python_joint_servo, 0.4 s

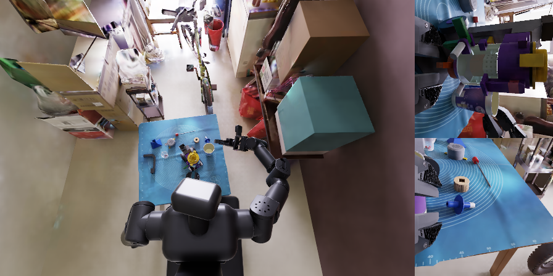R joints -47 -38 66 -62 -106 40 6, 509 -107 90, 31 69 -66, 3 -70 -71, 22. L joints 13 29 -61 -84 10 -31 52, 274 73 82, 96 -11 -24, -11 -99 -2, 23. Camera 74 -34 1341, 35 0 -94, -2 -100 -1
right.servo_j([-0.827, -0.663, 1.149, -1.082, -1.852, 0.699, 0.098])
right.gripper.move(0.022)
left.servo_j([0.226, 0.505, -1.064, -1.470, 0.167, -0.541, 0.916])
left.gripper.move(0.023)

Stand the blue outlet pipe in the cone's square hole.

right.servo_j([-0.851, -0.580, 1.166, -1.005, -1.833, 0.696, 0.064])
right.gripper.move(0.024)
